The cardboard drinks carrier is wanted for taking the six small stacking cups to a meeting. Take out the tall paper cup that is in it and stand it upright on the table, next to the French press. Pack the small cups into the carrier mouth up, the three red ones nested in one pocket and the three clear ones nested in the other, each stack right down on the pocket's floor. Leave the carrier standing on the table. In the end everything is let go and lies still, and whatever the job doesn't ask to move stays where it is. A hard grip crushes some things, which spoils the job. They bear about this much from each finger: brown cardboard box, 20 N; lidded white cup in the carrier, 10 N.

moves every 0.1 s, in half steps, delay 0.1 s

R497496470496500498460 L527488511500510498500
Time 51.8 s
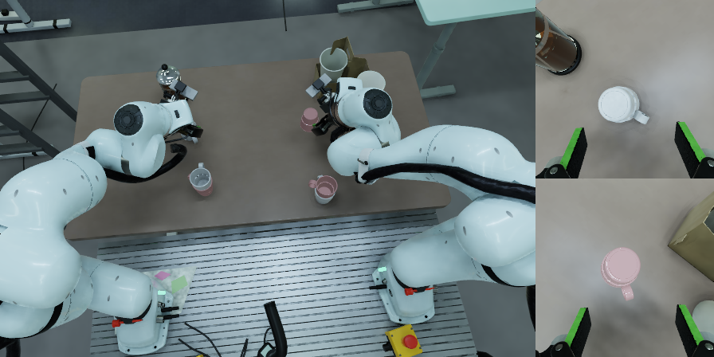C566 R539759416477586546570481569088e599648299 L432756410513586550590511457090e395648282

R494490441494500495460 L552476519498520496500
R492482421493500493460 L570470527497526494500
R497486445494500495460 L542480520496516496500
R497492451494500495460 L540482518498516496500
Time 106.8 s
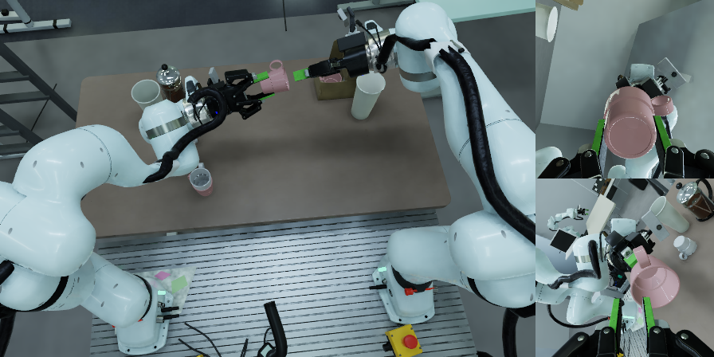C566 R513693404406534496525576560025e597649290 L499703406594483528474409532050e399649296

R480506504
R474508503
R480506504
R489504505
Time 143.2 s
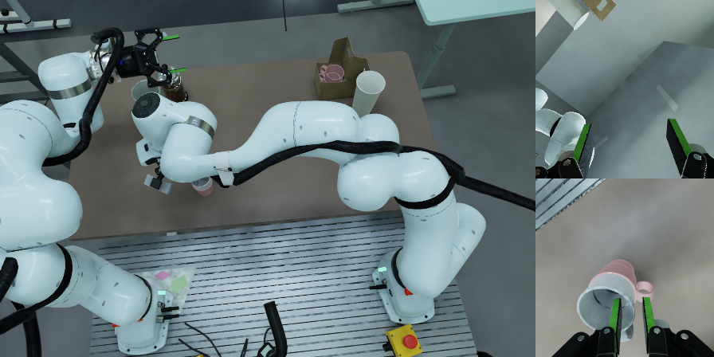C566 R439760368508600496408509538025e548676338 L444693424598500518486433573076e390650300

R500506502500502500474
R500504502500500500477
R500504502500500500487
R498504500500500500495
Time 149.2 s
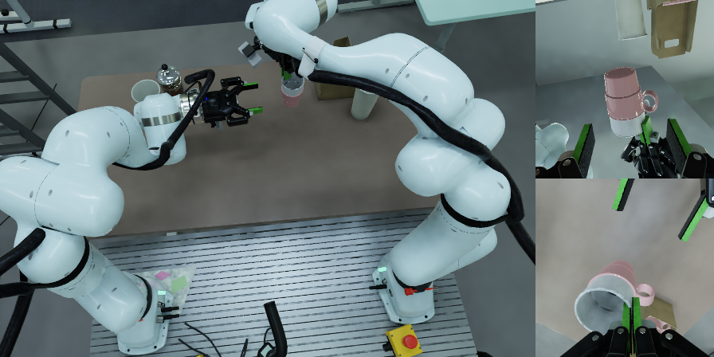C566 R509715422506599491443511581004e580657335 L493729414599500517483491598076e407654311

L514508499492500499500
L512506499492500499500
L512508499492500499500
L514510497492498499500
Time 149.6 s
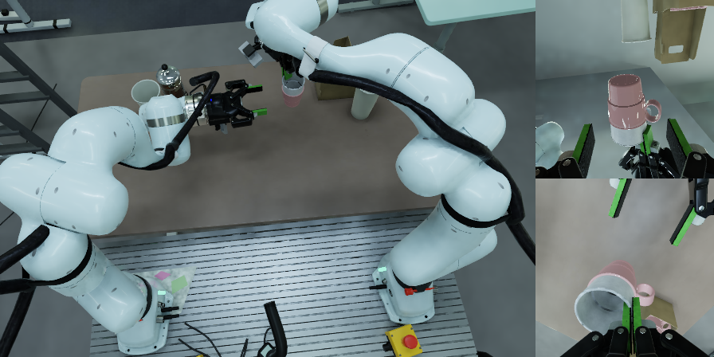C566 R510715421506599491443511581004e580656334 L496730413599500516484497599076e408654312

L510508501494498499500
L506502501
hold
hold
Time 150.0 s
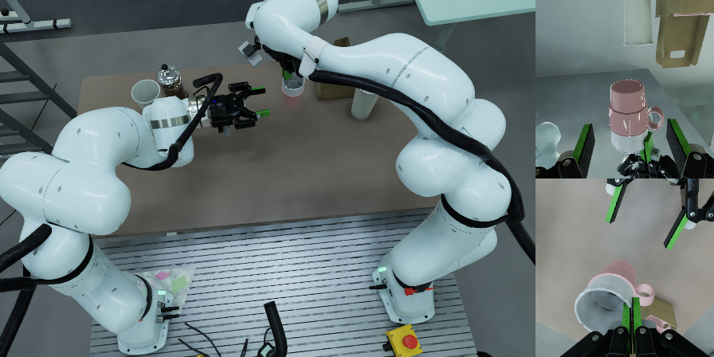C566 R510715421506599491443511581004e580656334 L498731413599500516484500599076e410655313

hold
L530504505
L553506509
L557508510502500500500
L541504510
L527498509
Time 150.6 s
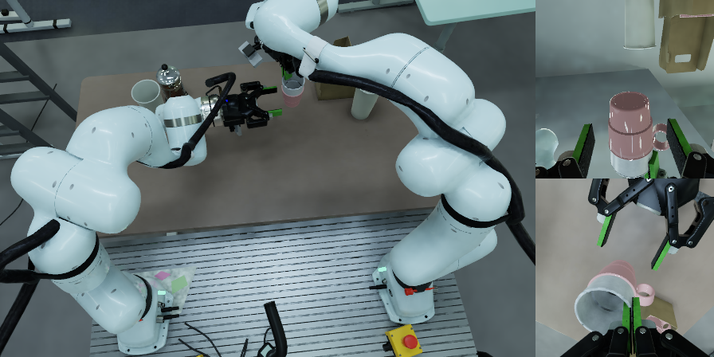C566 R510715421506599491443511581004e580656334 L507732414599500516484500599076e413656315

L532498505
L530502505
L514502503
L510500505
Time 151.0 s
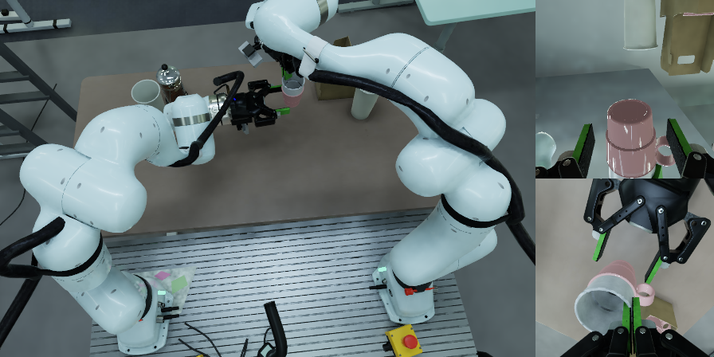C566 R510715421506599491443511581004e580656334 L512732415599500516484499599076e416657316

L512500503
L518500504
L512502501
L510500503
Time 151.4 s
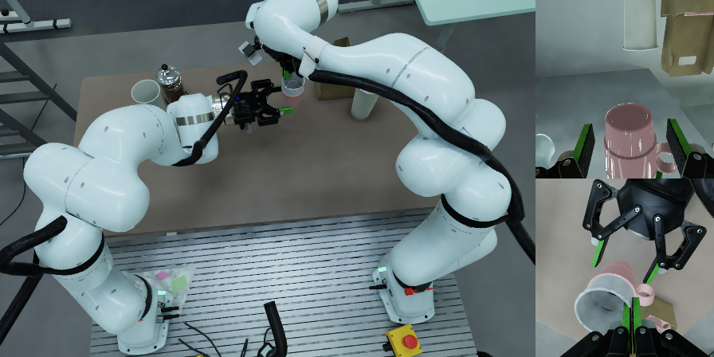C566 R510715421506599491443511581004e580656334 L514732416599500516484499599076e417658317

L510500503
L510500503500500500460
L506502501500500500460
L502500500500500500460
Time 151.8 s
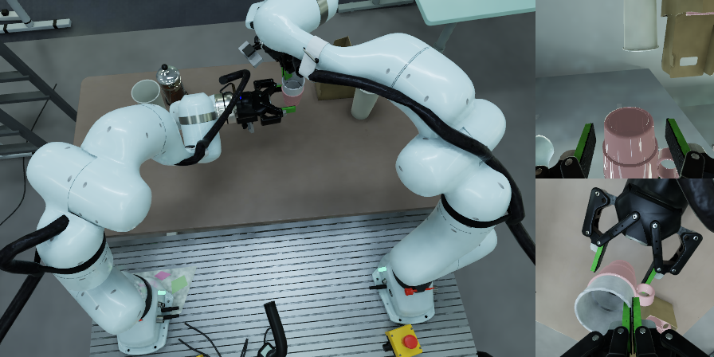C566 R510715421506599491443511581004e580656334 L516732416599500516484499599069e417658317

L504500500500500500460
L504500500500500500460
L502500500500498500460
L502500500500498500460
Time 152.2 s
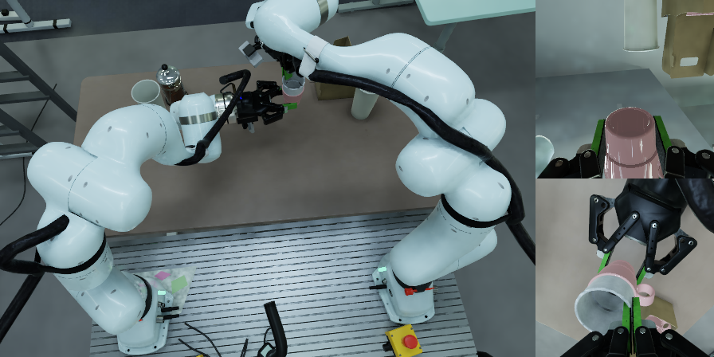C566 R510715422506599491443511581004e580656334 L516732416599500516484499599051e418659317

L502500500500498500460
hold
hold
R498472498 L500512500
R498444498 L500524500
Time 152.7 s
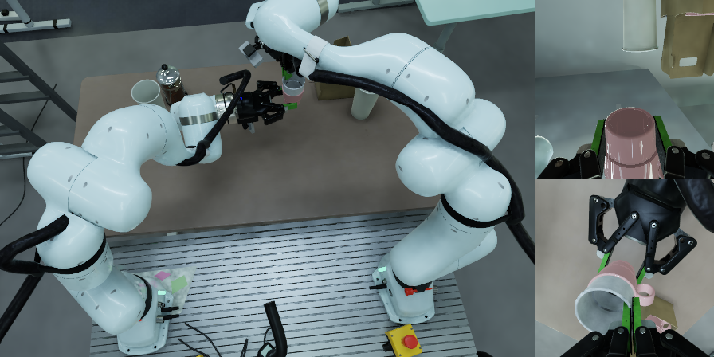C566 R510714422506599491443511581004e580657335 L516732416599500517483499599051e418659318

R500422498500502502495 L500540500
R504416498 L498554500
R536468505498518498495 L500512502
R557506516500534498495 L496498502
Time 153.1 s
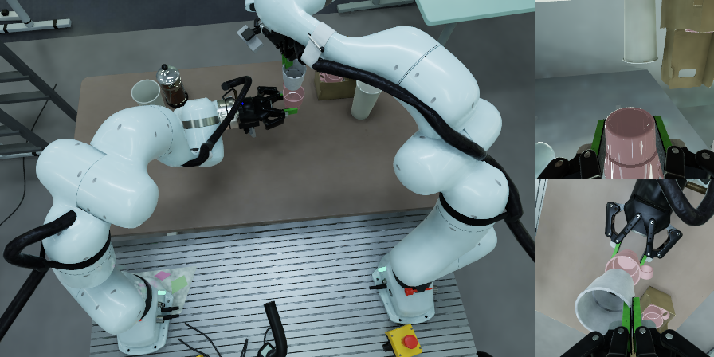C566 R510701421504599491445510583004e580657335 L517739416598500517483499598051e420660320

R573524515502534500495
R573522509504526500495
R572522505502524500495
R547520509500516500495
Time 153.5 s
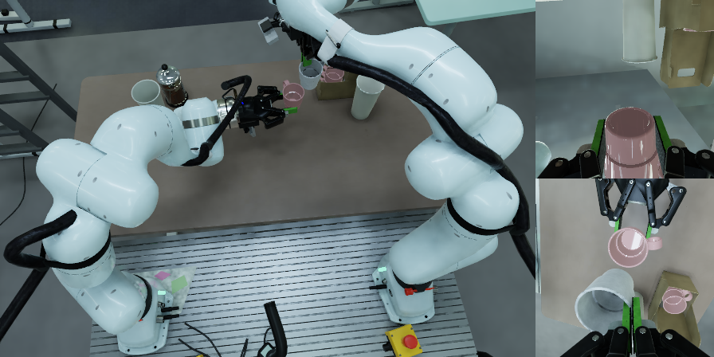C566 R524704423503600491465510593004e585654331 L517738416598500517483499598051e420660320

R551514515500516500495
R559512518502520498495
R576514521504524500495
R553512513502516500495
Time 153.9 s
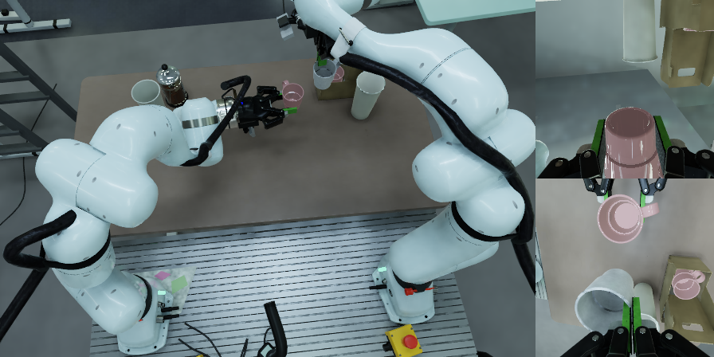C566 R533707426502600490477510597004e588653328 L516738416599500517483499599051e420660320

R545504516502516500495
R553502529500520500495
R575502539502524500495
R550502527500516500495
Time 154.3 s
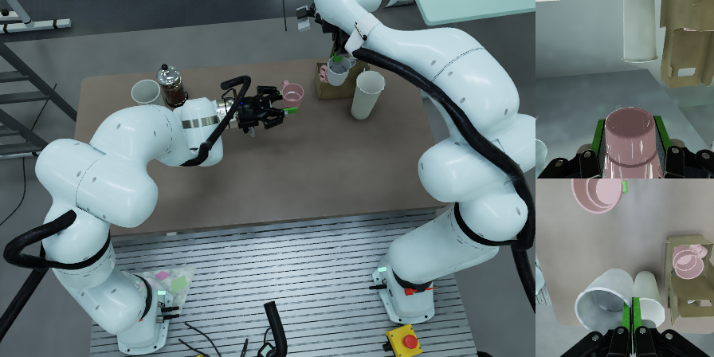C566 R546708431500600491494509599004e590652327 L516738416599500517483499599051e420660320

R538498526502516498495
R549494533500522498495
R572494547500524500495
R547496531500514500495
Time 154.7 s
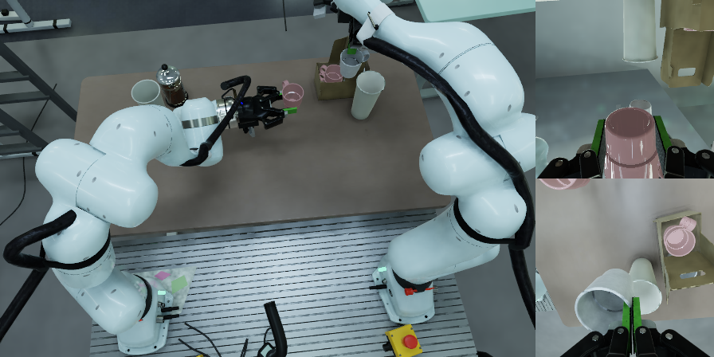C566 R556708437499600492509508599004e592652329 L516738416599500517483499599051e420660320

R537494530500514500495
R545490532500516498495
R568488549500520500495
R545494534500512500495
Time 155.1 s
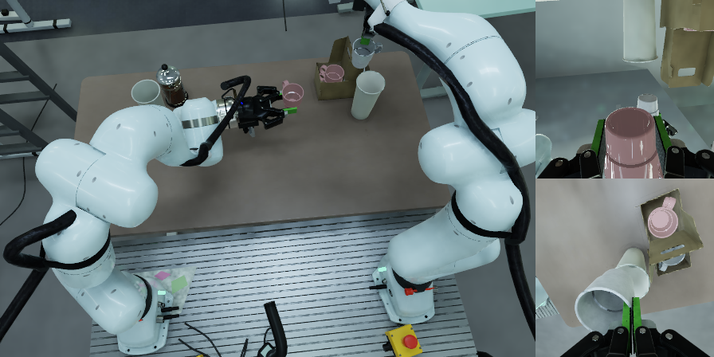C566 R565706444497600493521508597004e593654334 L516738416599500517483499599051e420660320

R535492532500510500495
R545488536498512498495
R567488551498516498495
R547494537498510500495
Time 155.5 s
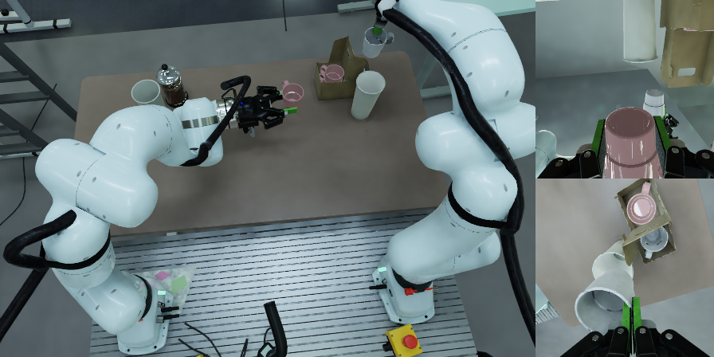C566 R574705452496600493530508595004e594657340 L516738416599500517483499599051e419660320

R537496532500508500495
R545494534500510500495
R565498551500514500495
R545502536498508500495
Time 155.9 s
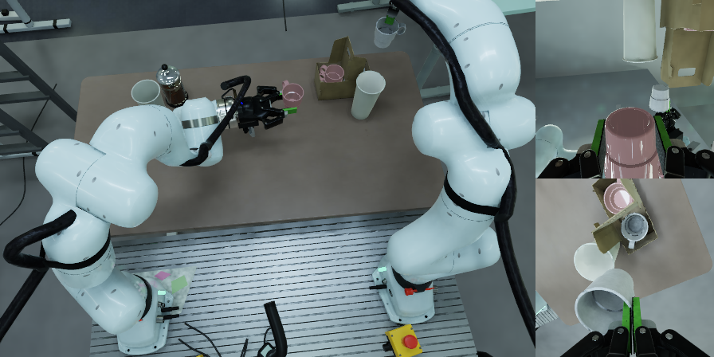C566 R583704459495600493538508592004e595661348 L516738416599500517483499599051e419660320

R530524521498512500495
R527544515500520498495
R534554517500520500495
R510558503500518500495
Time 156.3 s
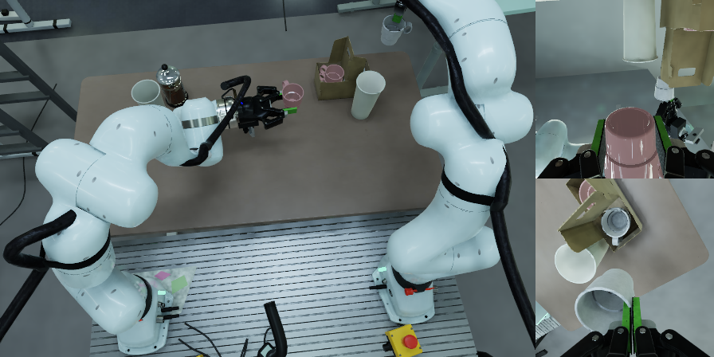C566 R590710465495600492548509587004e597665353 L516738416599500517483499599051e419660320

R485556491500522500495
R477566486500524500495
R491546489500516500495
R490538497500516500495
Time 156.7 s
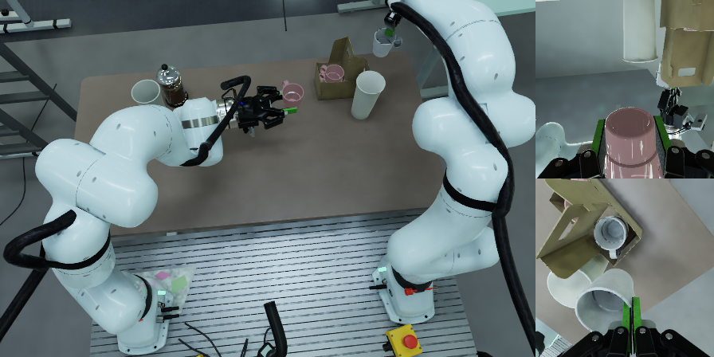C566 R587721464493599492560510579004e597663350 L516738416599500517483499599051e419660320

R480534500500518500495
R476542502500516498495
R488536503502512498495
R494524503502510500495
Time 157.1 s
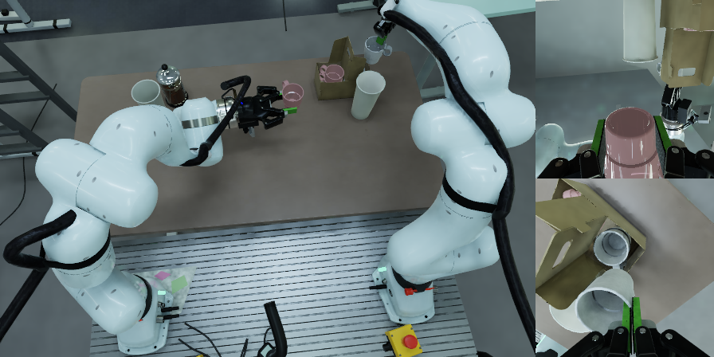C566 R582730464492599493569511571004e595662349 L516738416599500517483499599051e419660320

R496518502500508500495
R494514499500510500495
R496512502500512498495
R498514504500514500495
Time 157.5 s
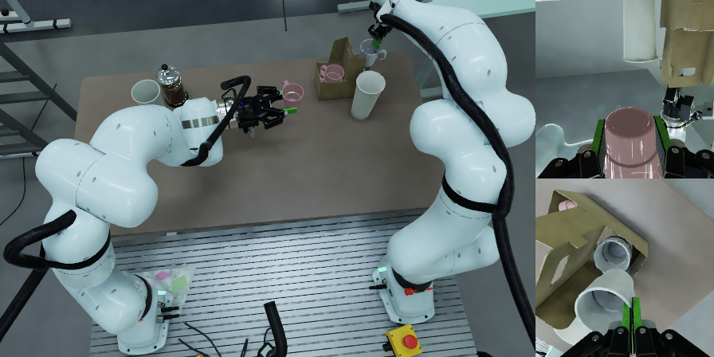C566 R579733464491599494575511566004e595662349 L516738416599500517483499599051e419660320

R498512504500514500495
R500512504500512500495
R500510502500506498495
R502506502
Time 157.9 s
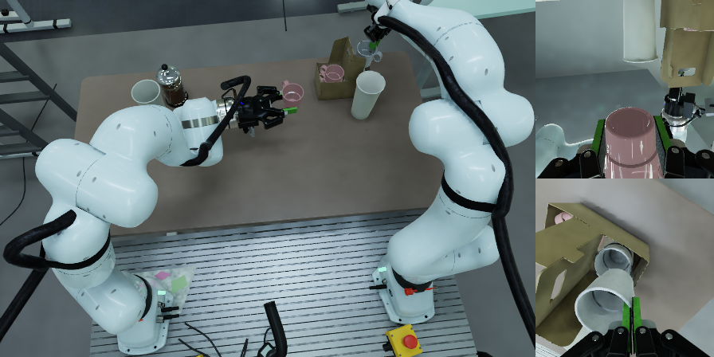C566 R578736465490599494580511559004e594662350 L516738416599500517483499599051e419660320

R506502501
R508502501
R506502501
R506500501
R506500501
R506500501
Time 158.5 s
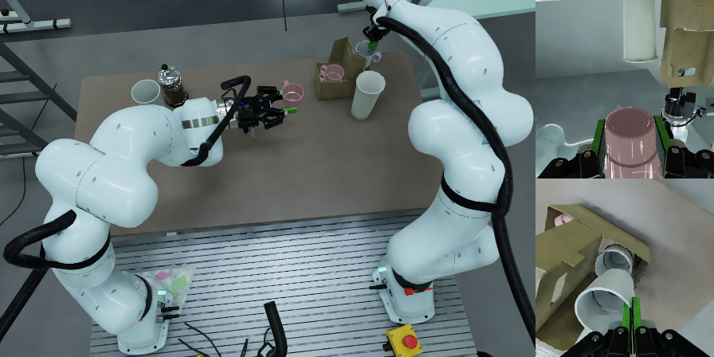C566 R578736465490599494580511558004e594662350 L516738416599500517483499599051e419660320

hold
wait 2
R484522502498502504495
R469540505497504508495
R471536505497502506495
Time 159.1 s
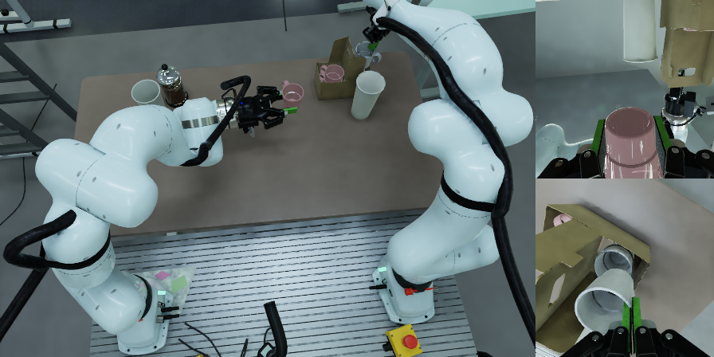C566 R576738465489599494581512558004e594663350 L516738416599500517483499599051e419660320

R490530503
R500526498
R500536498
R500524500
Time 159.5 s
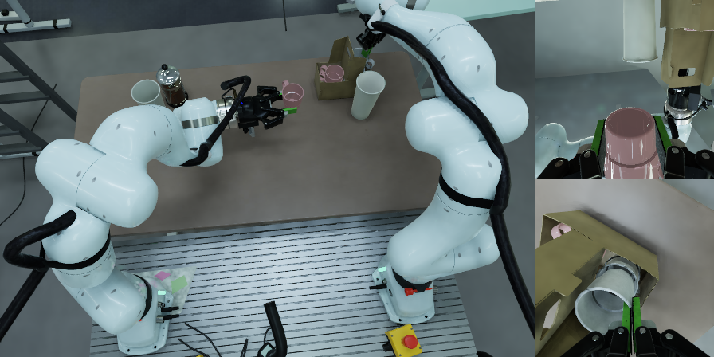C566 R574746465488599493581514557004e593664352 L516738416599500517483499599051e419660320

R498514502
R498512500
R498518500
R498518500
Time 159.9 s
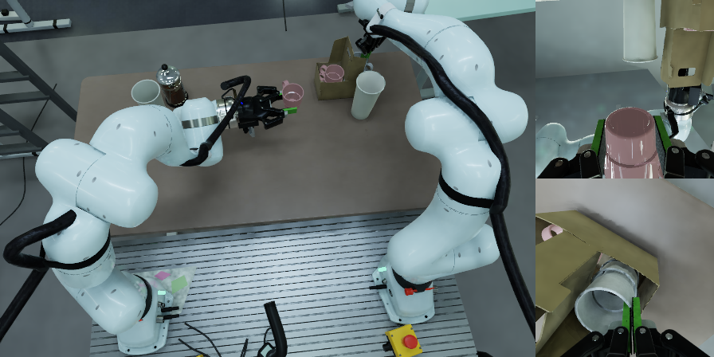C566 R574749465488599493581514557004e593664352 L516738416599500517483499599051e419660320

R498514502
R498514500
R498516502
R498512500
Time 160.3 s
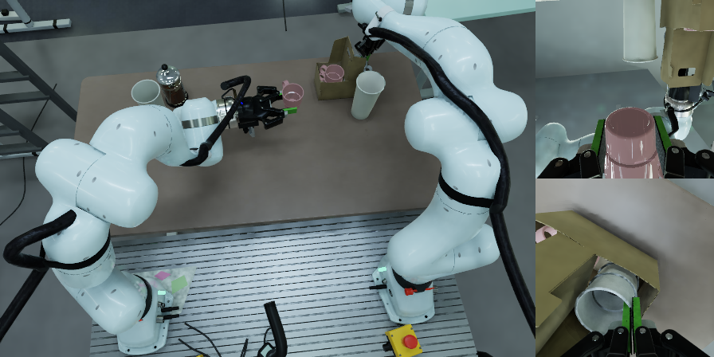C566 R574752465488599493581514557004e593664352 L516738416599500517483499599051e419660320

R498512500
R498512500
R498510500
R498510500
R498510500
R498510500
R498510500
R498510500
R498510500
R498510500
R498510500
R498510500
R498510500
R498508500500500500514
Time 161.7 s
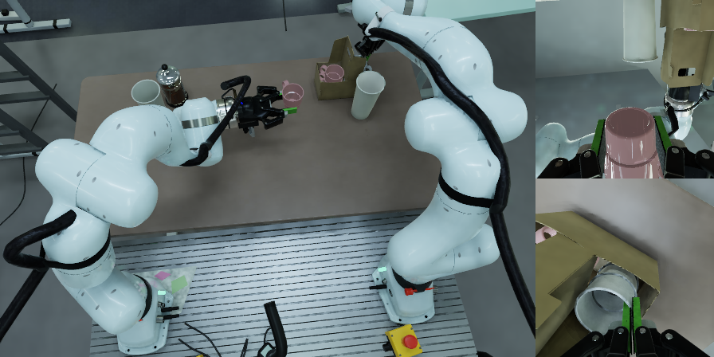C566 R574752465488599493581514557004e593664352 L516738416599500517483499599051e419660320

R498506500500500500506
R498504500500500500506
R500492502
R506452505
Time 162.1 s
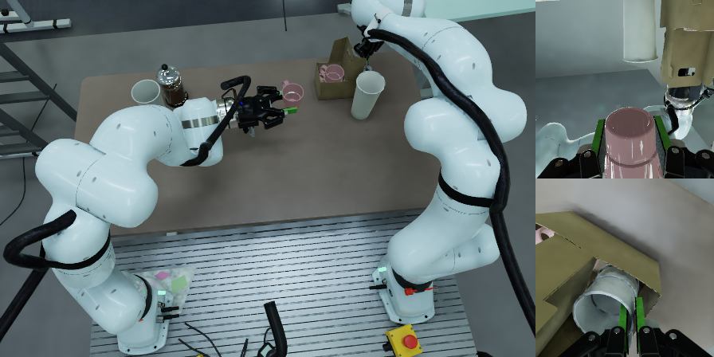C566 R574753465488599493581514557010e593664352 L516738416599500517483499599051e419660320

R512420503
R516392502
R517392496
R511396493
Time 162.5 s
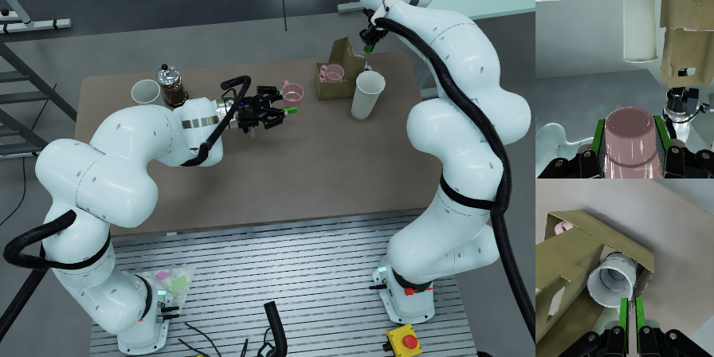C566 R576738466488599494581514558010e594663351 L516738416599500517483499599051e419660320

R507392489498504500500
R477408468498510500500
R446428451500514500500
R431460445500514500500
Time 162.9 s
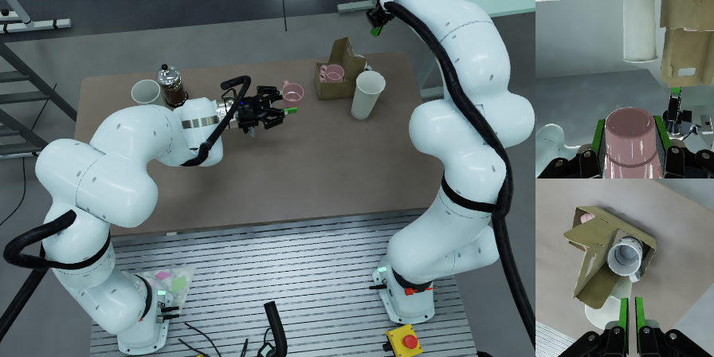C566 R574718462487599494583514554010e594661348 L516738416599500517483499599051e419660320

R440476452500514498500
R454486459500514498500
R446488461502512496515
R442488454502512496515
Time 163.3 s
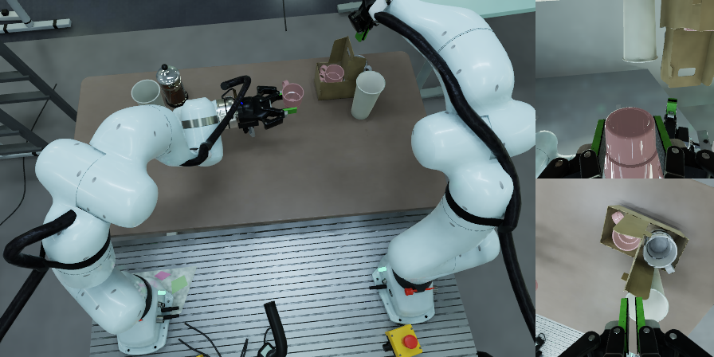C566 R561713452488599495588513545011e592657340 L516738416599500517483499599051e419660320

R442494456501512494513
R464498472500508496500
R462498474500508496500
R455500468500512496500
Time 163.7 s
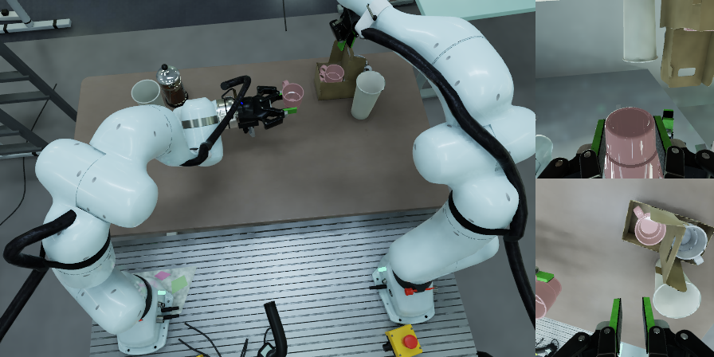C566 R550712445491599496591510539025e590654334 L516738416599500517483499599051e419660320

R438500458501512492500
R459500472503508494500
R466500475502508496500
R461500470502512496500
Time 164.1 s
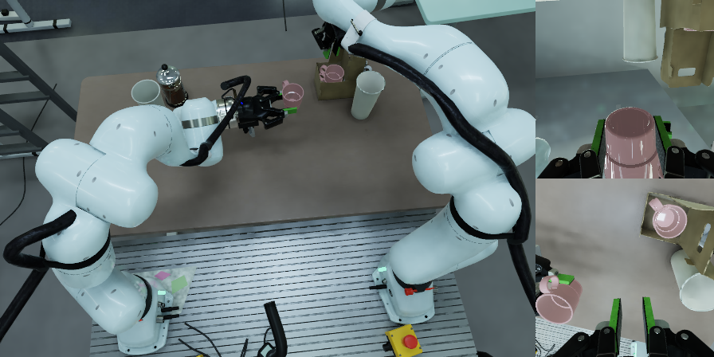C566 R540713439494600498594506533025e589653330 L516738416599500517483499599051e419660320

R436500456501512492500
R455498470501508494500
R466500475500508496500
R460500472503512494500
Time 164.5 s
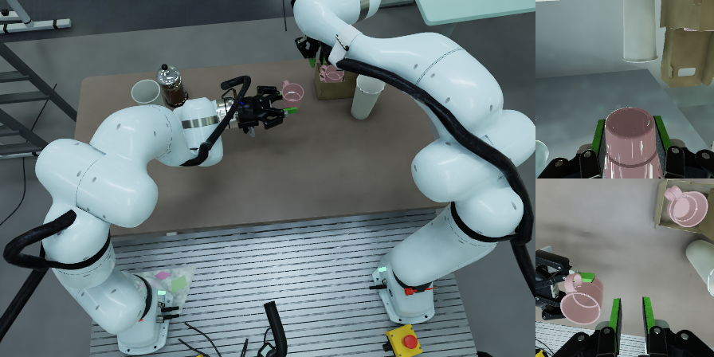C566 R530714432498600498596503526025e587653328 L516738416599500517483499599051e419660320

R436500458503512492500
R457498470503508494500
R466498477500508496500
R464500474500510496500
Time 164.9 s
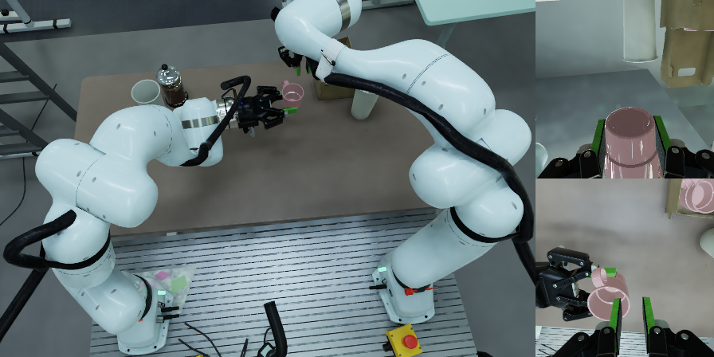C566 R520714425502600500598499520025e585653326 L516738416599500517483499599051e419660320

R447500465503510494500
R460498474503508494500
R481496490500506496500
R483498492500506498500
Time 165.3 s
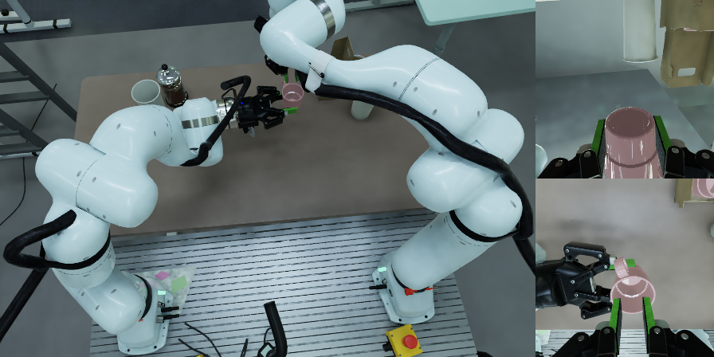C566 R512715420505600501599495514025e583653326 L516738416599500517483499599051e419660320

R481498490500506496500
R481496486502506496500
R485496491500506496500
R491496493
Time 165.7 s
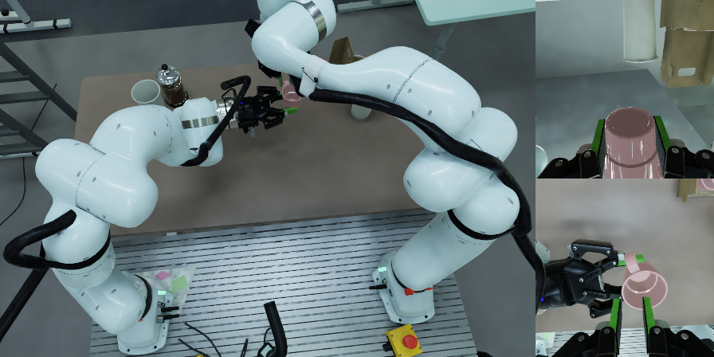C566 R508715417507600501599493510025e581653327 L516738416599500517483499599051e419660320

R490496495500504498500
R487496493502506498500
R487496493502506496500
R492498495
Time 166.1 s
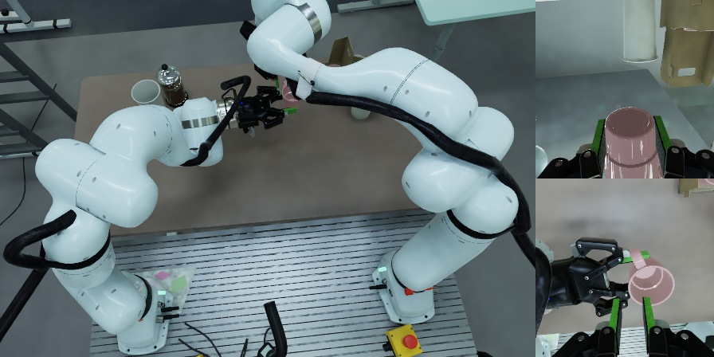C566 R506715416508600502599492507025e581654327 L516738416599500517483499599051e419660320

hold
R502494502
R502494502
R502496500
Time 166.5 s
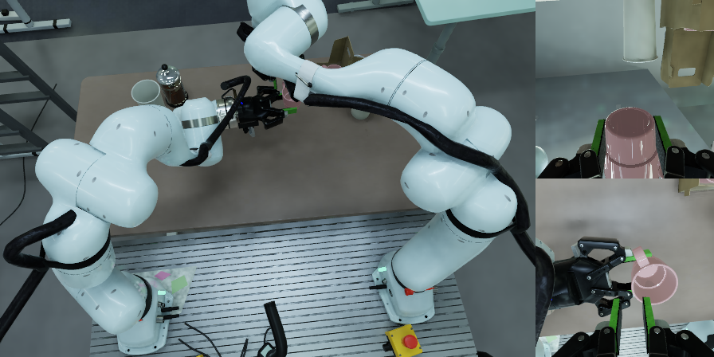C566 R505715415509600502599491506025e580654327 L516738416599500517483499599051e419660320

hold
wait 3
R502520502
R506538505
R504536504
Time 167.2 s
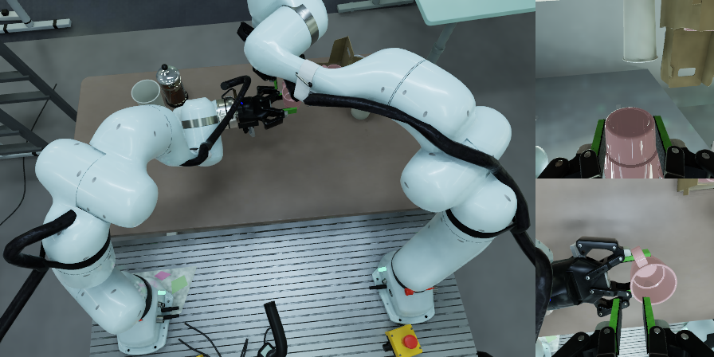C566 R506717415509600502599491506025e580654327 L516738416599500517483499599051e419660320

R504528502
R502520500
R504526500
R504516500
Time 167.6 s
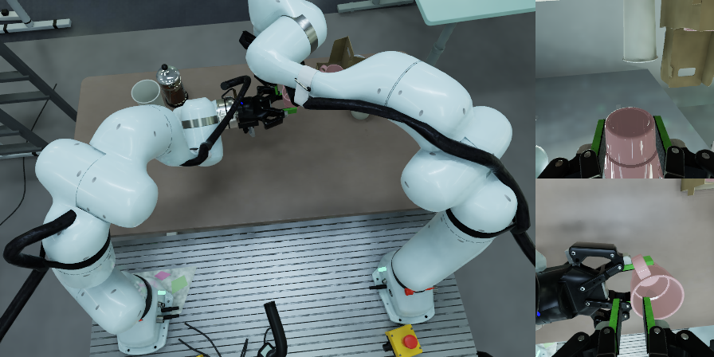C566 R506723416509600502599491506025e580654327 L516738416599500517483499599051e419660320

R504510500
R504510498
R504516500
R502510500
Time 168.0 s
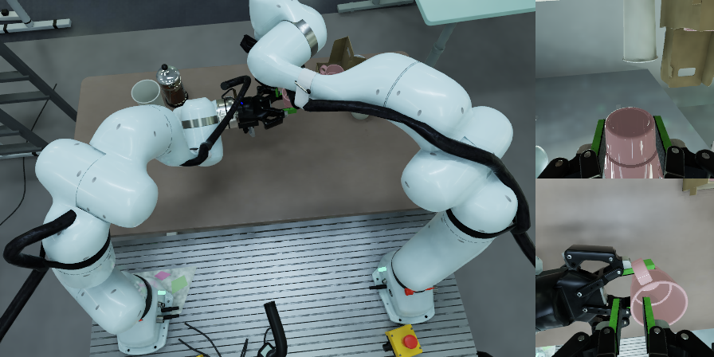C566 R506726416509600502599491506025e580654327 L516738416599500517483499599051e419660320

R502508500
R502508500
R502510500502498500474
R502506500502498500474
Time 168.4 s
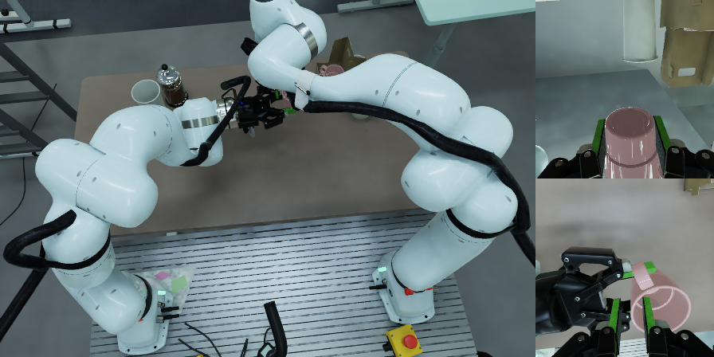C566 R507728416509600502599491506024e581654327 L516738416599500517483499599051e419660320

R502502498500500500476
R502502498500500500487
R502502498500500500494
R502502498500500500494
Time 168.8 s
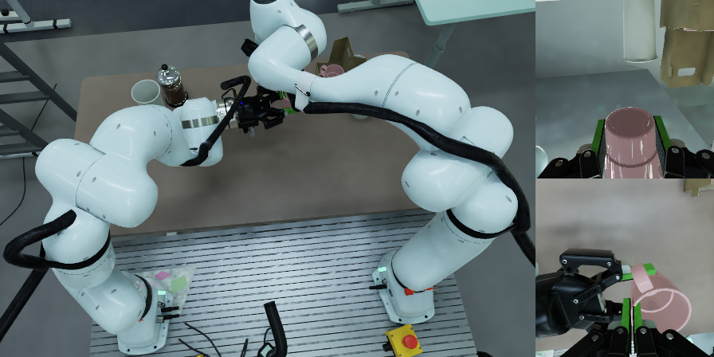C566 R507729416510600502599490506005e581654327 L516738416599500517483499599051e419660320

R502502498500500500494
hold
R502500498 L500500500500500500539
L500500500500500500539
L498500500500500500539
L498500500500500500532
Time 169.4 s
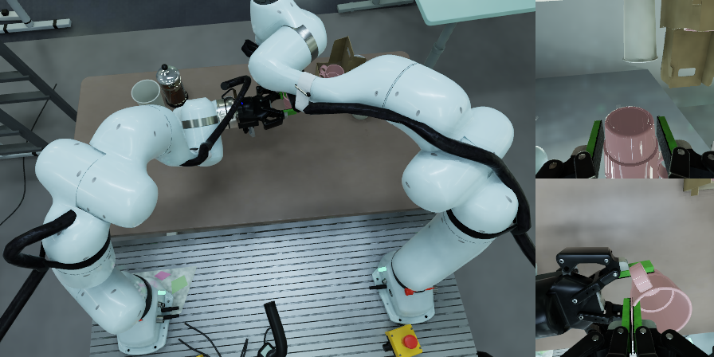C566 R507729416510599502599490506004e581654327 L516738416599500517483499599063e419660320

R502474502500498502495 L474500496500500500523
R508452505500496502495 L453500491500500500513
R532464521500488500495 L445500489
R551498535498482498495 L459500490
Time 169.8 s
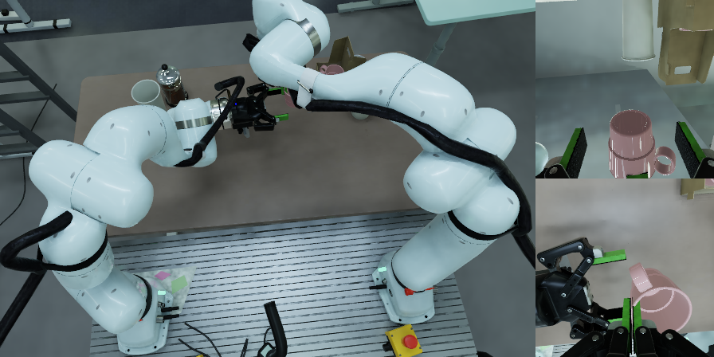C566 R508723417509600503599491509004e582653326 L510738416598500517483499598090e417659319

R562524546498482500495 L471502491
R537514532500488500495 L478500494
R534506525500486500495 L470482481
R541510530500482500495 L463466466
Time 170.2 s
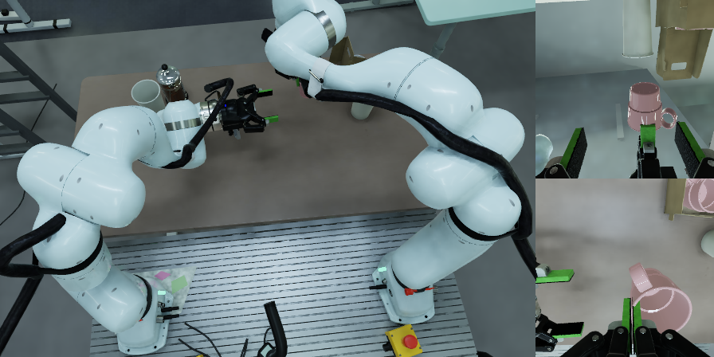C566 R518725424509600503597491521004e584653327 L504738414599500517483499599090e413657317

R562518546500480500495 L452456457
R543512532500486500495 L463472470
R530512527500486500495 L482486480
R535514535500482500495 L493492485
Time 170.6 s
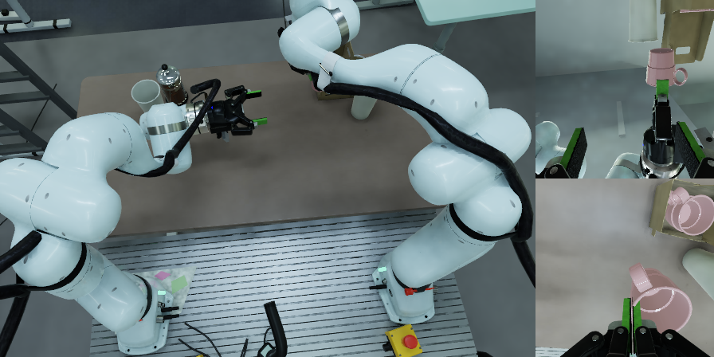C566 R528728431509600504595490531004e585653328 L497731408598500517483499598090e406653309

R555520554500480500495 L488482483
R537516538500486500495 L489484487
R515512532500490500495 L495496493
R511510531500490500495 L500506500
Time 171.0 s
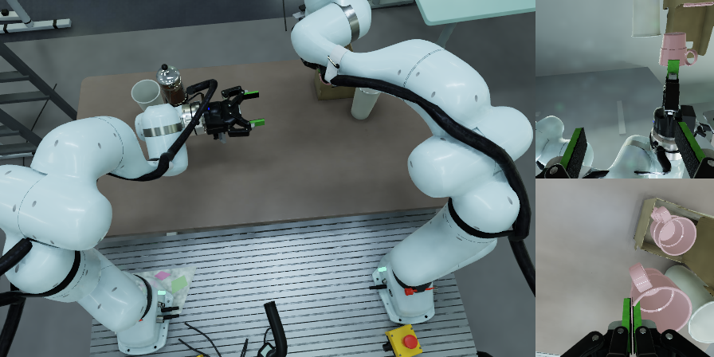C566 R536731439508600505590490543004e586654331 L495728405599500517483499599090e403651305

R518516542500490500495 L502504500
R515514536498492500495
R506508523500492500495
R506504519
